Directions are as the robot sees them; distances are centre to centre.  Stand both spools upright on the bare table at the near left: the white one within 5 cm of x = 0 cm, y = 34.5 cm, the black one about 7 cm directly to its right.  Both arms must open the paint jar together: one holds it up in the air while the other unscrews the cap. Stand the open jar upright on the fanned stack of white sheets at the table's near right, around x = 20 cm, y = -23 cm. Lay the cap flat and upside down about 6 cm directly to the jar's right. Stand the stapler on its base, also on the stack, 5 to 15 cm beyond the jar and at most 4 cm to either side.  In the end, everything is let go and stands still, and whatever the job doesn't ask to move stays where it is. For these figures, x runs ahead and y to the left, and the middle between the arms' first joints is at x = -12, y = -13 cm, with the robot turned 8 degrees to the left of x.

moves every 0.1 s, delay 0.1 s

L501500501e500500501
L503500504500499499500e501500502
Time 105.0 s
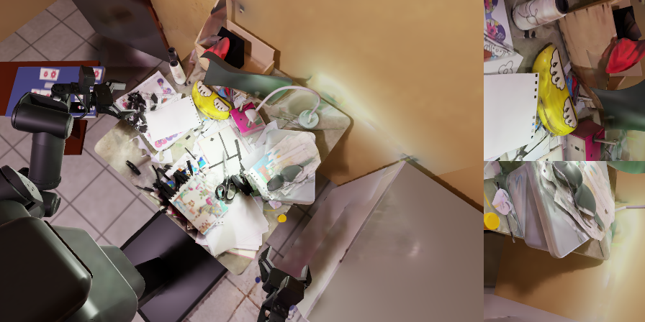C574 R535683234537555575590500455107e453678150 L403686361575557533539501408107e341678268

L507499508501498498500e502500505
L510499512501497497500e502500507
L513499515501496497500e503500510
L515499519501495496500e504500512
L518499521501494496500e505500513
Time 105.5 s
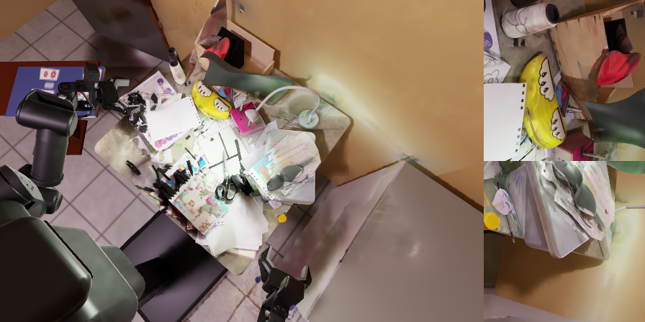C574 R535683234537555575590500455107e453678150 L408686367576553538545500411107e342678271

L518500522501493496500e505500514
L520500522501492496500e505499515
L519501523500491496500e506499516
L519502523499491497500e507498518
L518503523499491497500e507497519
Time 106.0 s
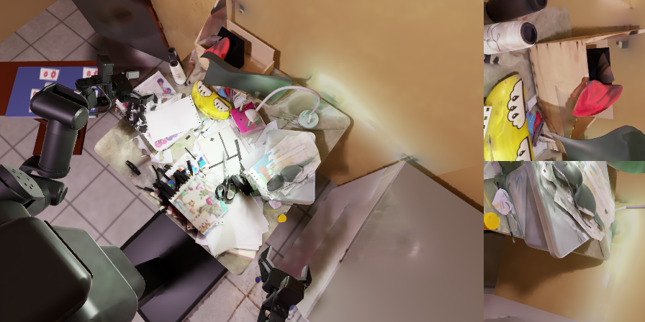C574 R535683234537555575590500455107e453678150 L417686379572547551558498419107e345678278

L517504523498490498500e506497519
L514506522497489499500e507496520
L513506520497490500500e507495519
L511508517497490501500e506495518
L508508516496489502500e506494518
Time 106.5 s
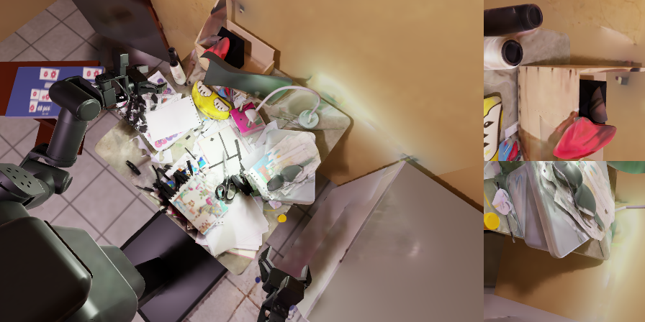C574 R535683234537555575590500455107e453678150 L424689390562548562573493432107e348676287

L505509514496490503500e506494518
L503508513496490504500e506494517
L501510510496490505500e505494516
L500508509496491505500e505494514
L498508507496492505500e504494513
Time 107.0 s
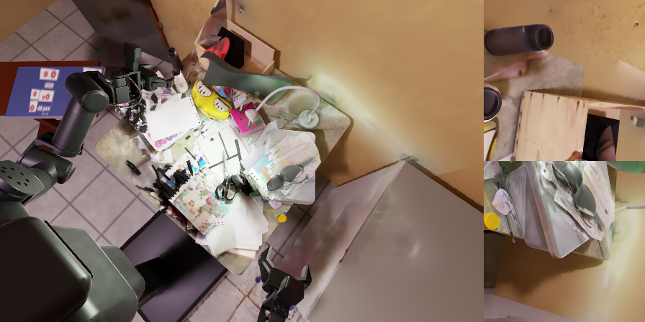C574 R535683234537555575590500455107e453678150 L425694396545556569586494449107e351673295

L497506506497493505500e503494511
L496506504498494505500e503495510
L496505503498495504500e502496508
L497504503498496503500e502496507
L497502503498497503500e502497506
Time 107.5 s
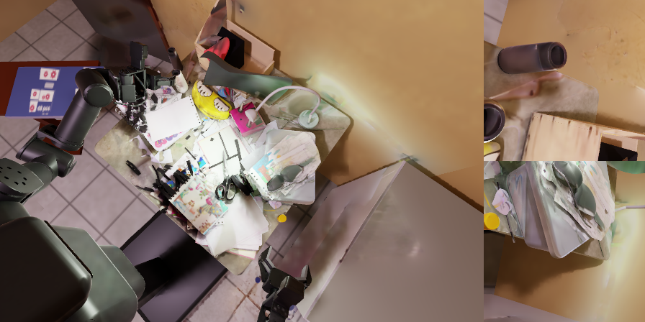C574 R535683234537555575590500455107e453678150 L423697399532563571592498460107e352671300

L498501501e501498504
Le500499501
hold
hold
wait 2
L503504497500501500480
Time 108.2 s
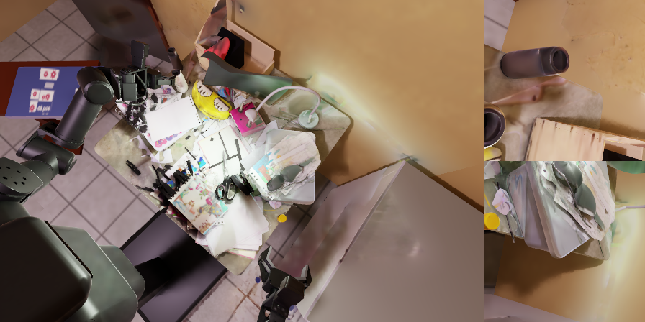C574 R535683234537555575590500455107e453678150 L422698399530564571592500462107e353670301

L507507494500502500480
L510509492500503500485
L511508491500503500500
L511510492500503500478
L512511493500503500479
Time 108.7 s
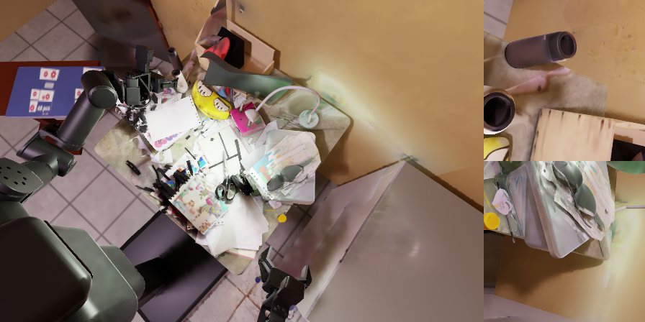C574 R535683234537555575590500455107e453678150 L426700397532564570591500458084e353671300

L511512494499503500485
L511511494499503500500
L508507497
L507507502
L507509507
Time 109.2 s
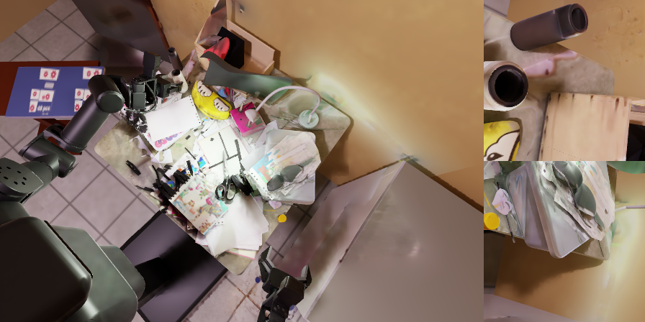C574 R535683234537555575590500455107e453678150 L430705395534565568589501455067e354671300

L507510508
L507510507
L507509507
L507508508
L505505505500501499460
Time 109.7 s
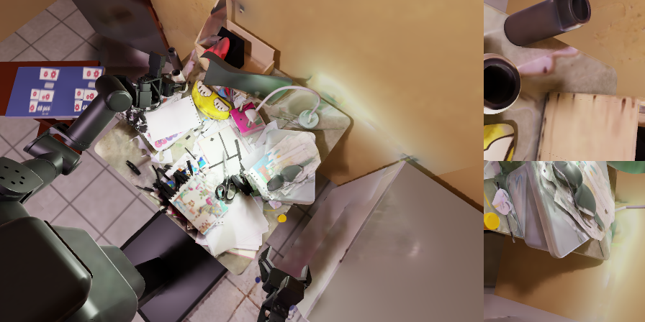C574 R535683234537555575590500455107e453678150 L433710399534565568589501455067e357671302

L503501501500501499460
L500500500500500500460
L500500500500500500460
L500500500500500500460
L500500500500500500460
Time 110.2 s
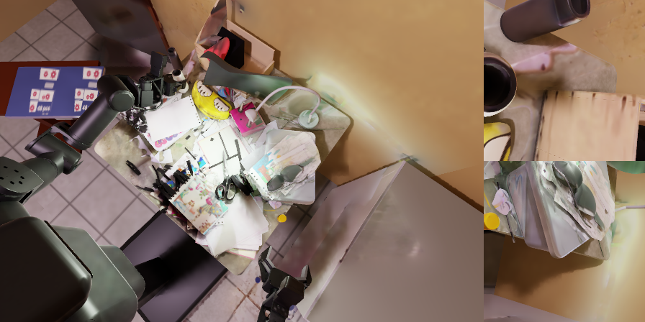C574 R535683234537555575590500455107e453678150 L434711400535564568589500454045e358671303

L499494499
L499488498
L499484499
L499484499
L499485499
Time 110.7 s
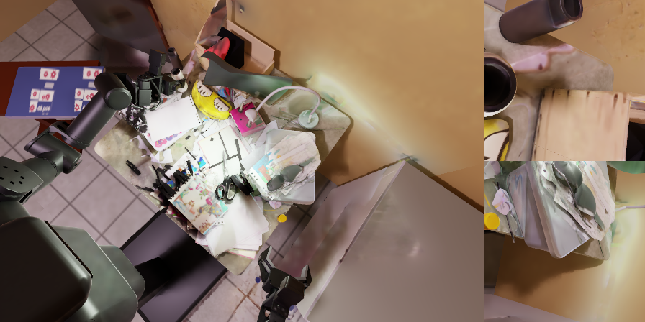C574 R535683234537555575590500455107e453678150 L434707398535565568589500454045e357670303

L499485498502501499490
L499485496504502498490
L499486495504503497490
L499486494504503497490
L498485495504502497490
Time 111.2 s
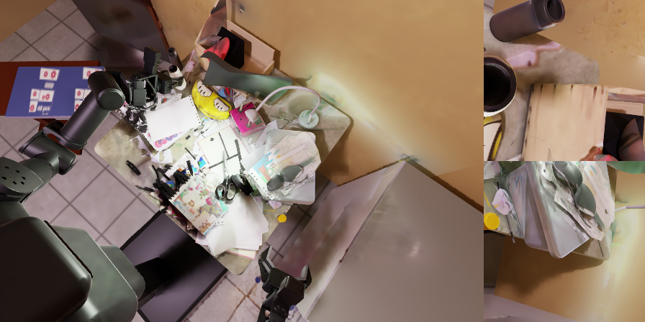C574 R535683234537555575590500455107e453678150 L433700396539561569587500451045e353670302

L499489496503502498490
L498490495504503498490
L498489492506504496490
L498489491507504496490
L498493493505503497490
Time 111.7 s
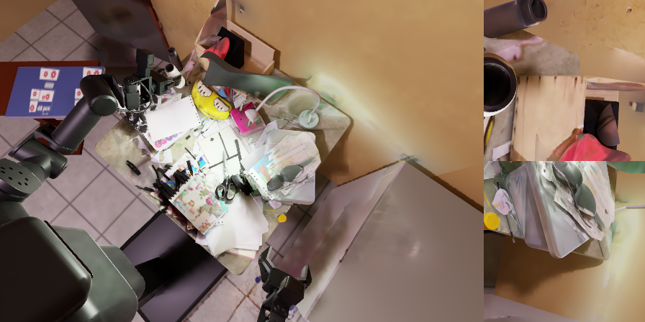C574 R535683234537555575590500455107e453678150 L433694393546552572584499446045e347670298

L498492493505504497490
L498489492506505496490
L498488490507505496490
L498493493505503497490
L498498497
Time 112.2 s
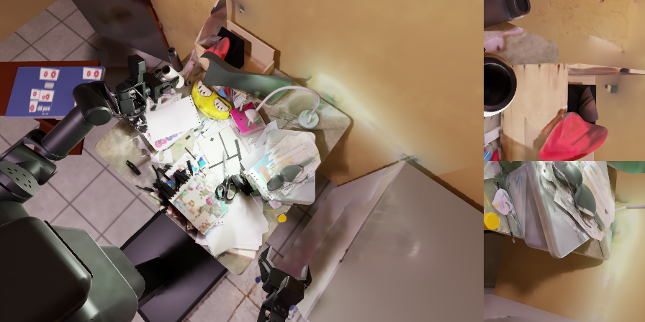C574 R535683234537555575590500455107e453678150 L433689389555542572580500440045e340669294

hold
L500498501
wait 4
L499499500e500500499
L499499498500501499490e499501496
L497499495500503498490e497503492
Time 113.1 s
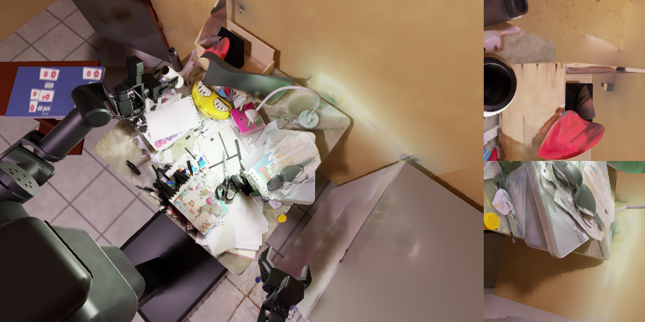C574 R535683234537555575590500455107e453678150 L432688389556540572579500439045e339669292

L494499492500505496490e495504486
L490499491500506495490e493505482
L485500489500507496490e492505478
L481499486500508496490e491504475
L476499484501508497490e489503472
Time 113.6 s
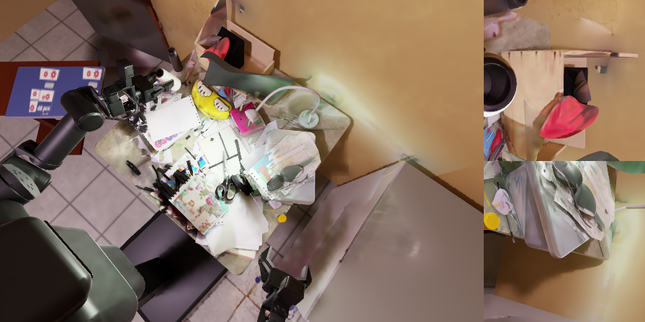C574 R535683234537555575590500455107e453678150 L429687384567535565571495429045e336671284

L470500481501509498490e488502469
L465502478501509499490e487500466
L460503476501509501490e486498465
L457505472501509503490e486496464
L454505470501509505490e486493464
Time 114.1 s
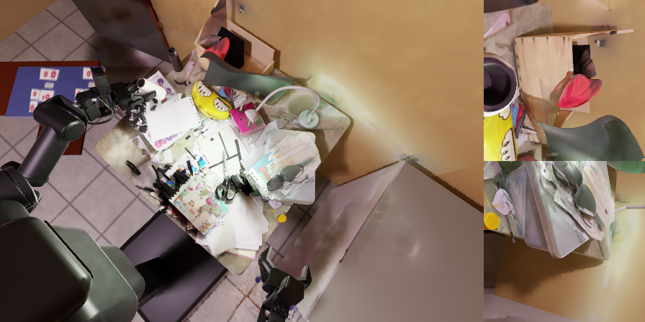C574 R535683234537555575590500455107e453678150 L414686372579532551555496417045e330671269

L453507467500509507490e487491465
L452508466499509508490e488490466
L453508465497508509490e489488468
L455507466497507510490e490488471
L459506467497507509490e492488473
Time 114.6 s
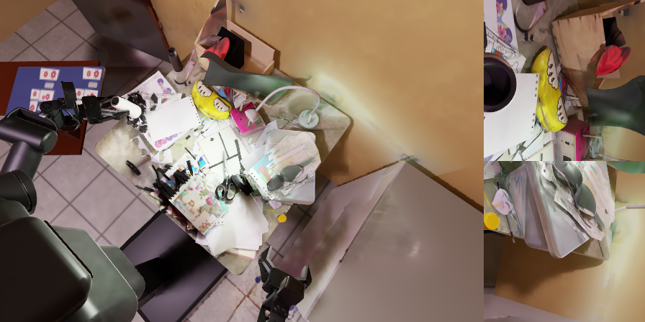C574 R535683234537555575590500455107e453678150 L391689354582544536539501408045e324667252

L464505470497506508490e493488477
L469504475497504507490e494490481
L477503481497503506490e496492486
L486502489498501503490e498495492
L494501496e499498497
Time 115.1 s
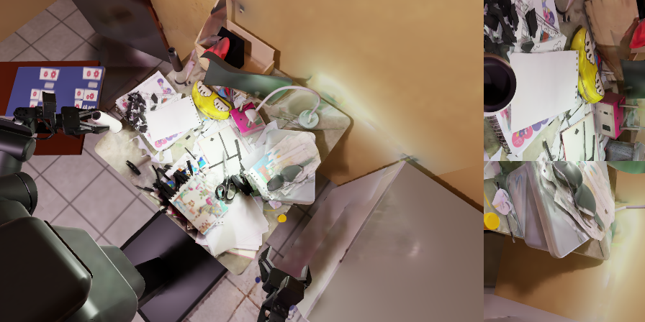C574 R535683234537555575590500455107e453678150 L377691341579555526530500405045e321662243

L498501498
hold
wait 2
L497505497499501501490
L494510494499501502490
L493513493499501503490
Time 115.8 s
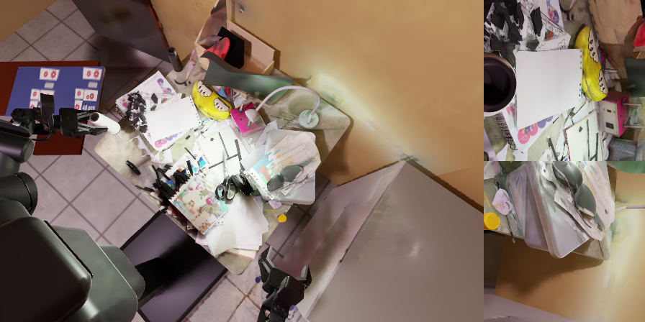C574 R535683234537555575590500455107e453678150 L375692340579556525530500405045e320661242

L493513493499501503490e488486497
L493513493498501503490e486483498
L492514492498501504490
L496509495
L497508496
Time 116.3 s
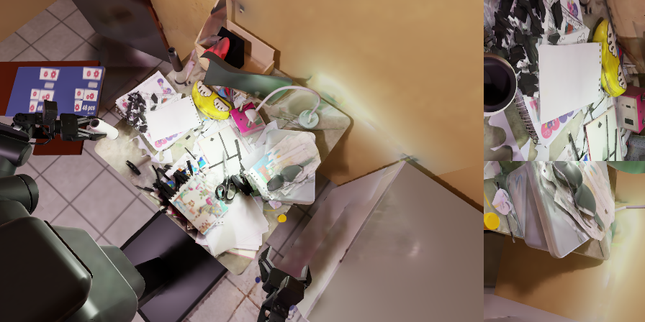C574 R535683234537555575590500455107e453678150 L372698337576561523528500404045e317656240

L496510496499500501490e491489501
L496512496e489486502
L496511495499501502490
L496510495499501502490
L497509497
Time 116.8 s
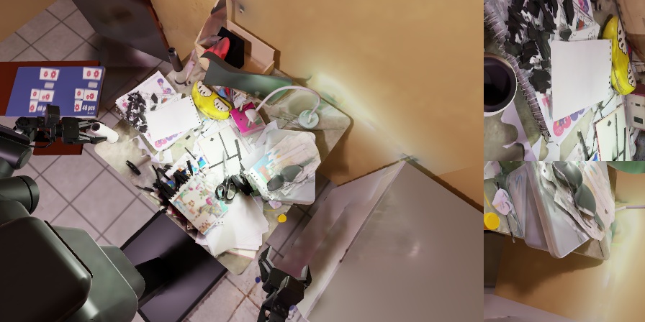C574 R535683234537555575590500455107e453678150 L370702335575562522528500404045e314653240

L497508497499501501490
L498507497e492489504
L498506498499500502490e490488504
L497507496
L499505497
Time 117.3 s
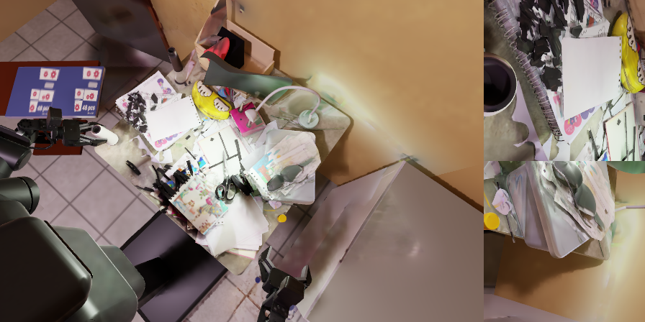C574 R535683234537555575590500455107e453678150 L368705334574564521528500404045e312650241

L500504499
L499505500e495494504
L500506500e495493505
L500507499
L500507499
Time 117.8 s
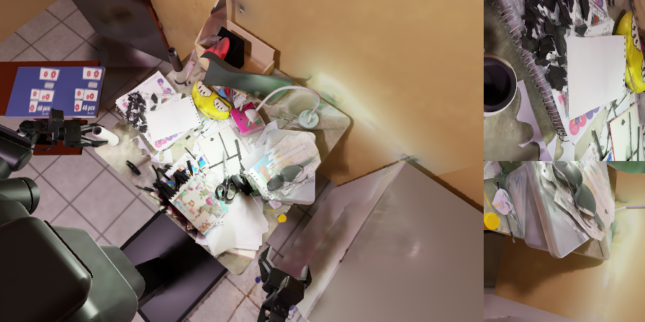C574 R535683234537555575590500455107e453678150 L368707334574564521528500404045e311648241

L500506500
L500505500
L501505500
L501505501e496496505
L501503501e496495505
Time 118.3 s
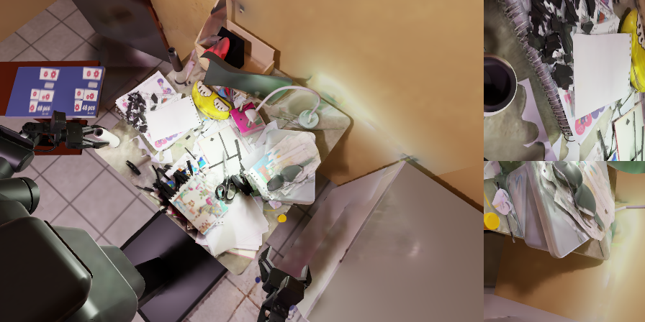C574 R535683234537555575590500455107e453678150 L368710334574564521528500404045e311649242

L499502499
hold
hold
L501501500500501500521
L501501500500501500521
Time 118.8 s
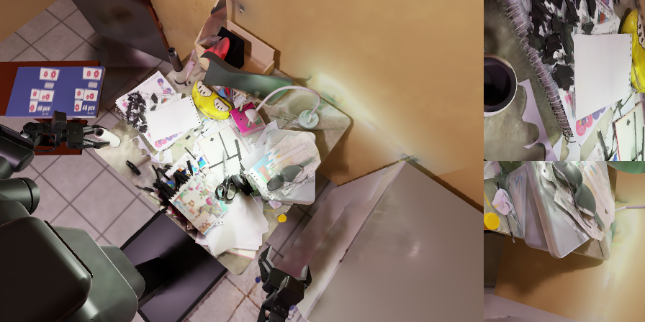C574 R535683234537555575590500455107e453678150 L368710334574564521527500404046e310647243

L500501500500500500519
L500501500500500500506
hold
hold
hold
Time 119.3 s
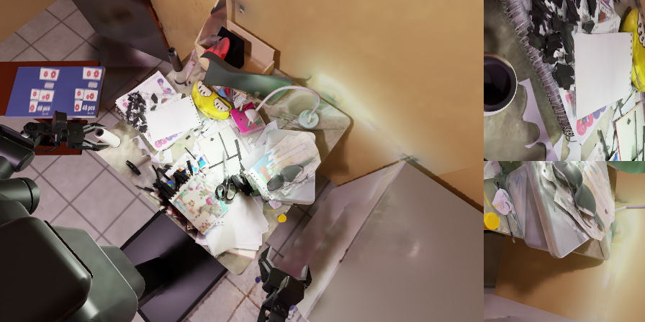C574 R535683234537555575590500455107e453678150 L368711334574564521527500404065e310647243

hold
L500494499
L499488499
L498484499
L498485499
L498490499
L498490499500500500513
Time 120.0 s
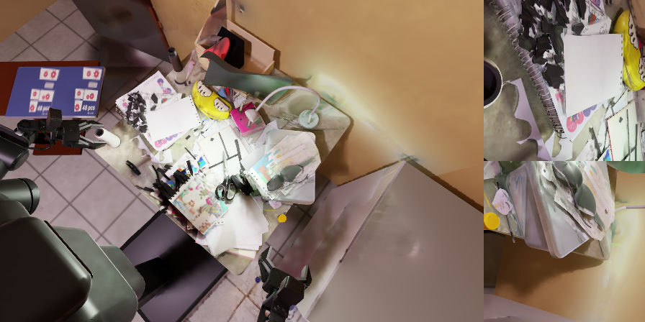C574 R535683234537555575590500455107e453678150 L368705334574564521527500404065e309645242

L499487499500500500513e494489500
L499485500500501501509e494488501
L499486499
L499485500
L499486500
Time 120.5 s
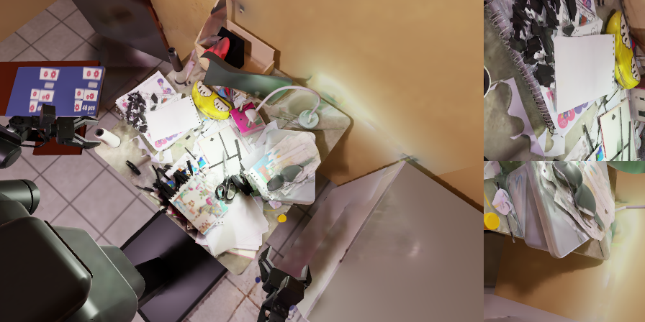C574 R535683234537555575590500455107e453678150 L368698333574564520526500403077e307641242

L500486500500502500500
L501485500
L500485501500502500500
L500484501500503500500
L500490501
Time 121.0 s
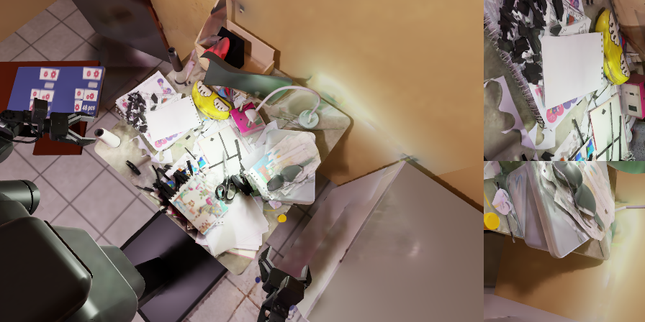C574 R535683234537555575590500455107e453678150 L368691333575564517523500403077e306639242

L500496501
hold
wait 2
L503500502500499499500e500501501
L509502509501497497500e502507505
L518504520501494493500e504516512
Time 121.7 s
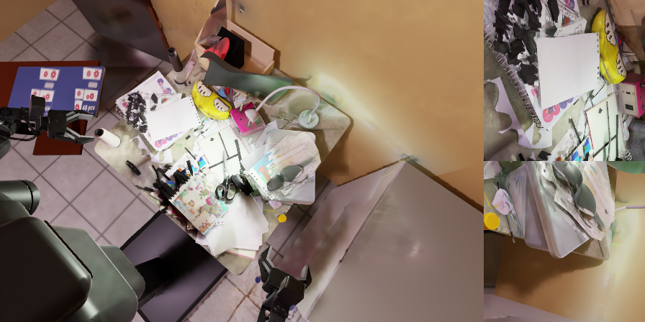C574 R535683234537555575590500455107e453678150 L369690335575563518523500403077e306640244

L527506530500491490500e507524520
L536508538499490488500e511529528
L543509543499488487500e514532534
L548510548498487487500e518533539
L553510549496487488500e522532545
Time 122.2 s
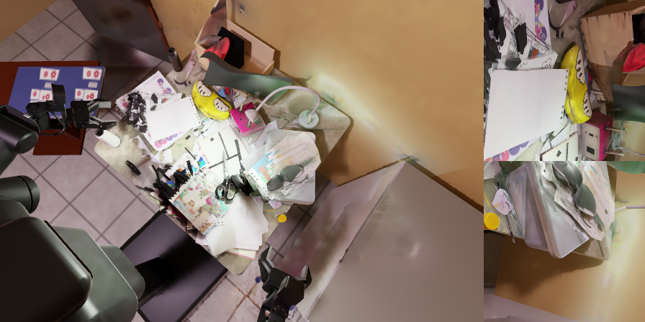C574 R535683234537555575590500455107e453678150 L385693353581549533541493409077e311651256

L556509551495488491500e526528550
L556508550494489494500e528523553
L554506549494488497500e530516554
L550504547495489500500e530509554
L544502544496490503500e530502553
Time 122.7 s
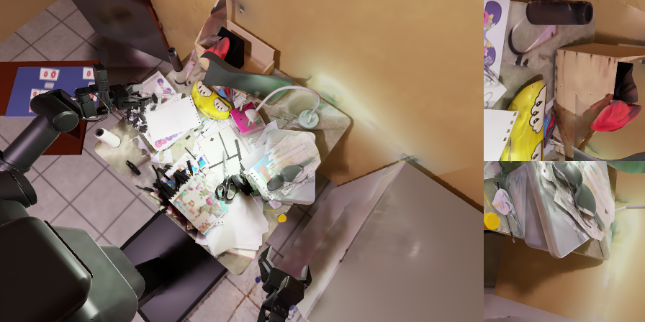C574 R535683234537555575590500455107e453678150 L410699379576545548561480423077e323662281

L535499543497490507500e529495550
L527496540498490509500e527490547
L516492539499490510500e523485542
L507490535500490511500e520483536
L499488533501490511500e516482531
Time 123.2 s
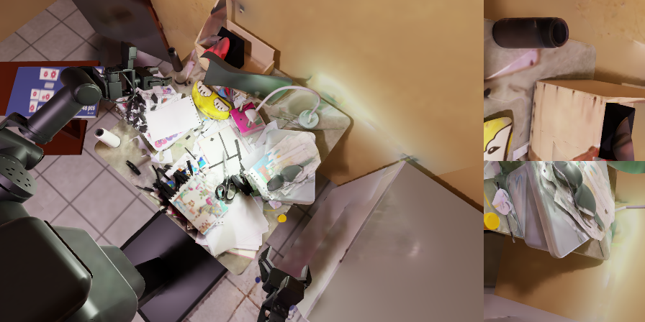C574 R535683234537555575590500455107e453678150 L422699399557557559577486438077e336659304

L495488528501492510500e513482525
L492488523501493508500e510484519
L492490517501494506500e507488514
L495494510500497504500e504493508
L499497504e502497504
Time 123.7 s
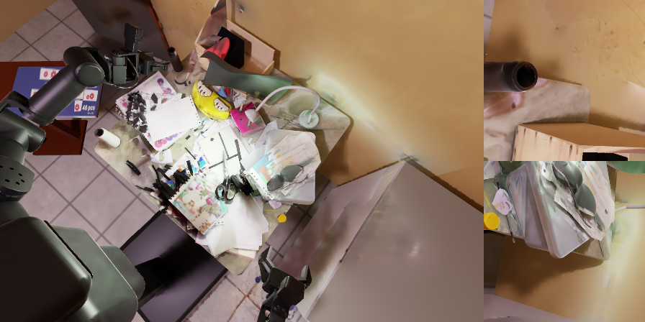C574 R535683234537555575590500455107e453678150 L419694411540564566586499449077e341651315

hold
hold
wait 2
L501505504500499500491
L503510507500498500491
L506512507500498500493
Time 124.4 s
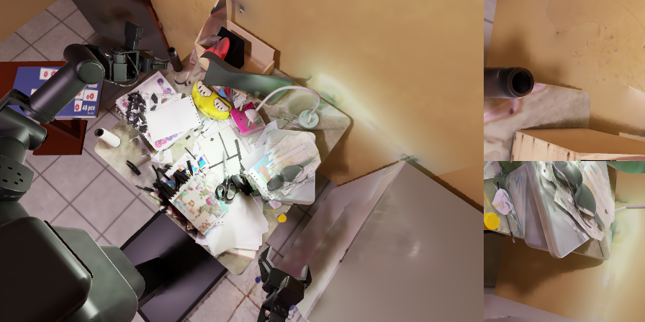C574 R535683234537555575590500455107e453678150 L419694413538565566587500450073e343651316

L507512507
L507511508
L506511508500499499491
L507511508500498499491
L507511508500499499494
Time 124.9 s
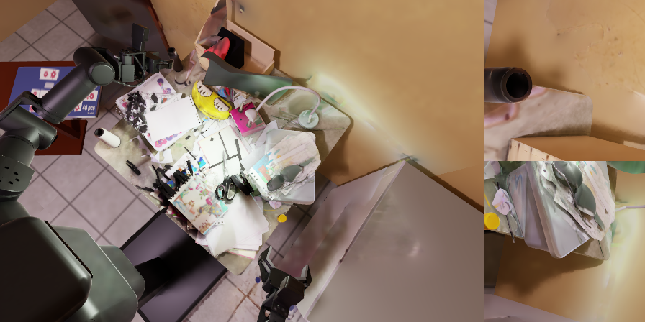C574 R535683234537555575590500455107e453678150 L421700417536564567588501452064e348653317

L507511508
L506511508500499500500
L507511508
L507508505
L506507506
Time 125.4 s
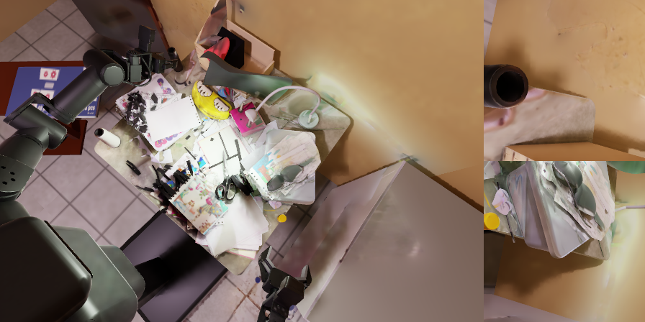C574 R535683234537555575590500455107e453678150 L423705421535564568589500454061e354655318

L507508508
L507509509
L505506506
L505505505
L506506506
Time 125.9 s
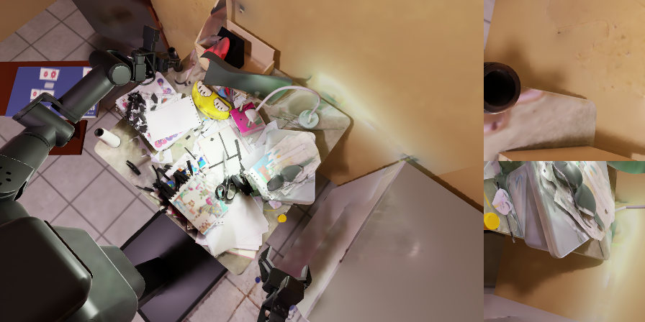C574 R535683234537555575590500455107e453678150 L425709425535564568589500454061e360655320

L505505504500500500460
L503502501500499500460
L503500500500500499460
L503500499500500499461
L502500499500500500461
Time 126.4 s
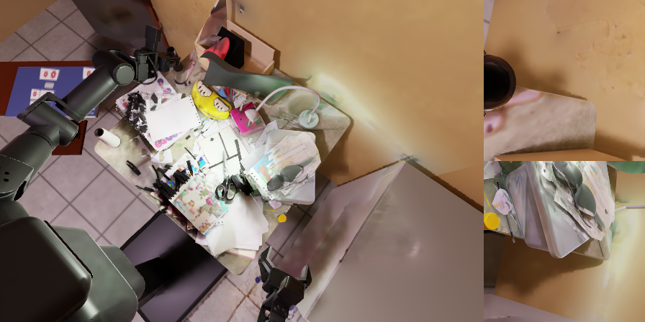C574 R535683234537555575590500455107e453678150 L426710427535564568589501454040e362654320

L502500499500500500461
L501494498
L501488497
L499484499
L497484500
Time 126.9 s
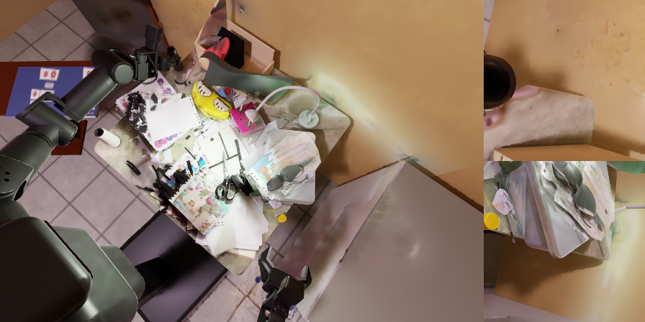C574 R535683234537555575590500455107e453678150 L427708426535564568589500454040e361654320

L497486499
L497486498502501499490
L498486496503502498490
L497486495504503498490
L497486495504503498490
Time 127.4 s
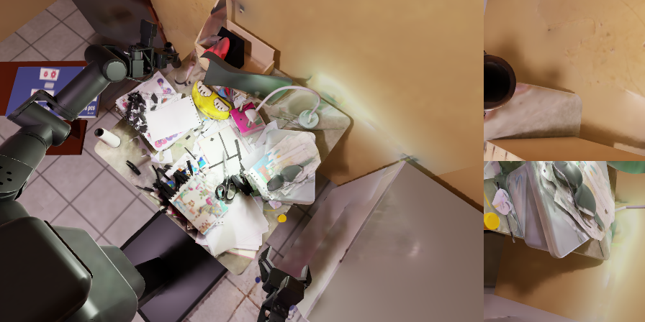C574 R535683234537555575590500455107e453678150 L427701424538562569588500452040e356653320

L497487494504502498490
L498490496503502498490
L497491495504503498490
L497489493506504497490
L497489490507505496490
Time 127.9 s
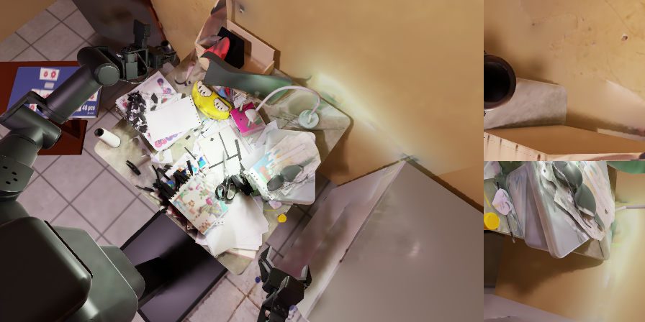C574 R535683234537555575590500455107e453678150 L426694421544555571585499448040e349653317

L497493493505503497490
L496493493505503498490
L498490492506505497490
L497489491507505496490
L497493494505503497490
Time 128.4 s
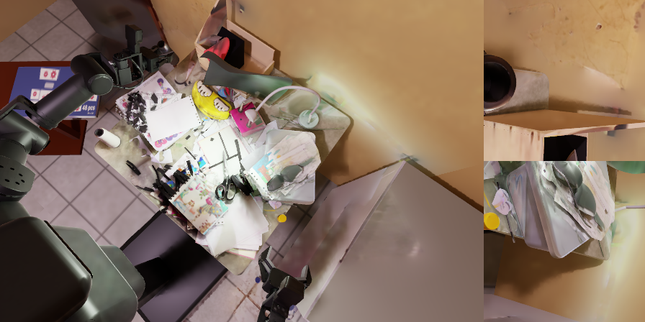C574 R535683234537555575590500455107e453678150 L426689417553544572581499441040e342654313

L497499497
hold
L499498500
L500498501
L500498501
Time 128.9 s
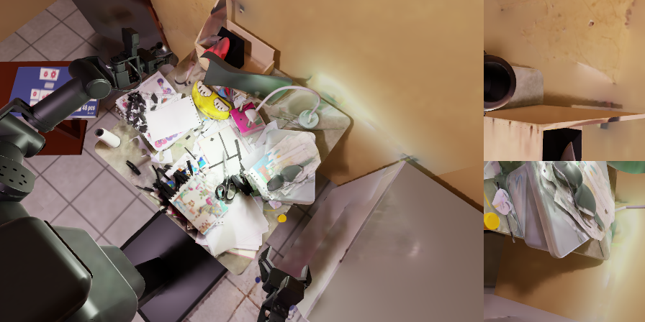C574 R535683234537555575590500455107e453678150 L425689415556541572579499439040e339654311

hold
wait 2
L502500498500501500490e500501499
L507501491500504499490e499504496
L514502480499508496490e498509491
L518505469499511494490e497514485
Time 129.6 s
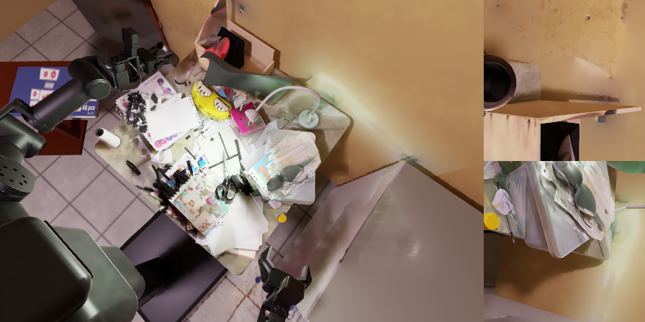C574 R535683234537555575590500455107e453678150 L427688413559540570577499436040e339655310

L519504462499513494490e496517480
L516503456499515493490e494519475
L511500451500516492490e492520469
L502499447501516493490e489520463
L493498445501516494490e488518458
